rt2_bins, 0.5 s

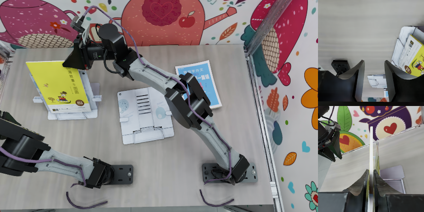R 361 343 219, -3 100 2, 89 4 -46, 7. L 144 522 145, -1 -2 -100, 100 2 -1, 35. Camera -23 28 810, 35 0 -94, -2 -100 -1

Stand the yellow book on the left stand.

0 128 128 128 129 128 129 173 128 128 128 128 128 128 155
